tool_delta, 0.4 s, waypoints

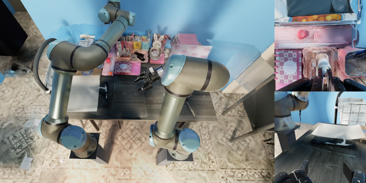R 18 895 587, -86 42 -29, -32 0 95, 70. L -134 803 970, 0 100 0, 7 0 100, 11. Camera 996, 2 86 51, 100 -2 0

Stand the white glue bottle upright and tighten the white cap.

R500500500500500500499 L492495519502507501489
